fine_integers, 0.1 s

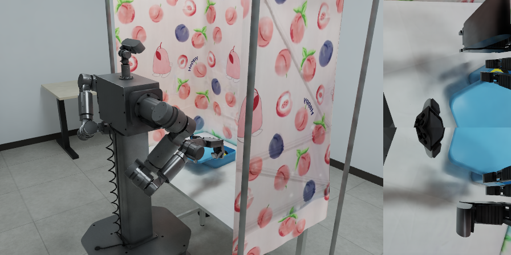R 350 -179 106, -8 16 -98, -96 24 12, 118, tips -61 -30 152, -96 -159 147, -76 -187 143, -6 -90 63. L 340 73 100, -17 -14 -97, 96 17 -20, 120, tips -62 50 146, -86 178 130, -70 213 122, -11 105 32. Camera -674 -1444 874, 55 76 -34, 81 -59 0
35003,-17916,10589,-18938,24519,2688,11792,-6065,-3005,15164,-9557,-15926,14732,-7638,-18697,14290,-575,-8980,6278,33987,7275,10040,-19600,-23736,3450,11969,-6218,4964,14616,-8612,17795,12950,-6999,21312,12207,-1115,10485,3221

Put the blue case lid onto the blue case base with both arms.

37083,-17569,10763,-19004,24426,2774,12383,-5985,-3037,15140,-9530,-15887,14734,-7622,-18673,14295,-573,-8981,6284,35831,7379,10146,-19488,-23844,3440,12400,-6212,4966,14614,-8580,17741,12958,-6999,21312,12207,-1113,10484,3224
